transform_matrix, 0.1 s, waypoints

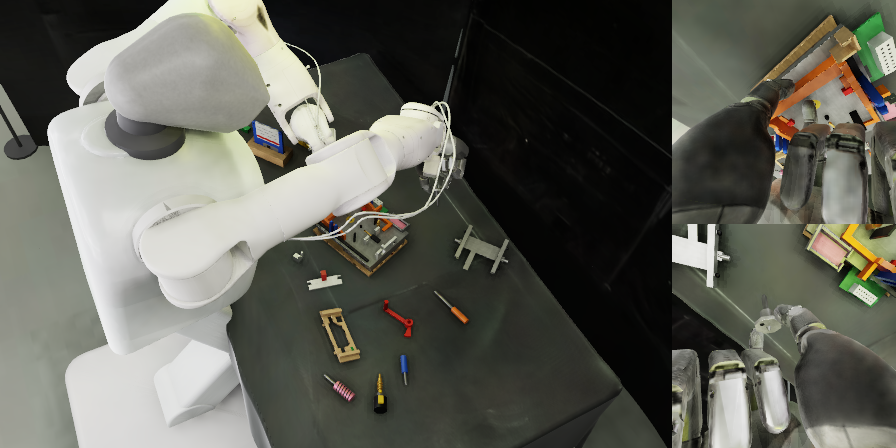R 599 -46 115, -9 -34 -94, -100 -1 10, 26, tips -49 -79 197, -46 -112 198, -27 -77 97, -8 -79 92, 11 -86 81. L 394 52 58, 20 -1 -98, 35 -93 8, 20, tips -46 79 194, -46 106 193, -27 78 98, -5 79 94, 13 85 84. Camera -59 -776 1223, 29 53 -80, 89 -46 1
right matrix: 0.046 -0.995 -0.085 0.599 -0.940 -0.014 -0.341 -0.046 0.338 0.096 -0.936 0.115; gripper: 0.026; thumb: -0.049 -0.079 0.197; index: -0.046 -0.112 0.198; middle: -0.027 -0.077 0.097; ring: -0.008 -0.079 0.092; little: 0.011 -0.086 0.081
left matrix: 0.915 0.352 0.198 0.394 0.362 -0.932 -0.013 0.052 0.180 0.083 -0.980 0.058; gripper: 0.020; thumb: -0.046 0.079 0.194; index: -0.046 0.106 0.193; middle: -0.027 0.078 0.098; ring: -0.005 0.079 0.094; little: 0.013 0.085 0.084

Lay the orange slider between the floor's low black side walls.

right matrix: 0.043 -0.995 -0.089 0.599 -0.944 -0.012 -0.330 -0.046 0.327 0.099 -0.940 0.115; gripper: 0.000; thumb: -0.049 -0.078 0.198; index: -0.046 -0.113 0.198
left matrix: 0.913 0.355 0.202 0.398 0.363 -0.932 -0.006 0.059 0.186 0.078 -0.979 0.097; gripper: 0.023; thumb: -0.045 0.079 0.194
